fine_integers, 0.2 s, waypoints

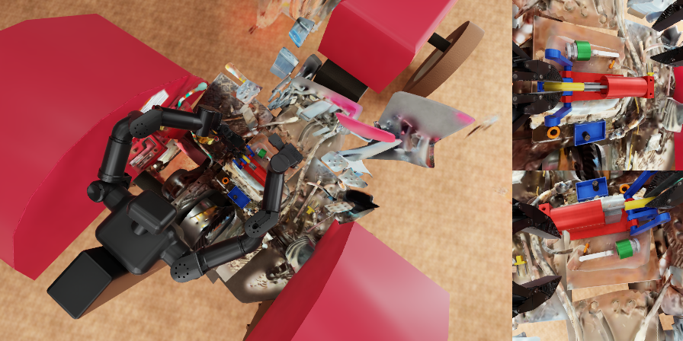R 588 -246 241, -7 -1 -100, 98 -18 -6, 65. L 501 -36 196, -3 -50 -87, -100 5 1, 16. Camera 324 -289 1586, 12 10 -99, 66 -76 0
58778,-24552,24075,-23897,-19827,877,6535,50103,-3606,19587,18778,-19598,4873,1598

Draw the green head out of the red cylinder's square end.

58732,-24539,24053,-23931,-19781,868,6586,50043,-4452,19587,18643,-19557,4980,0
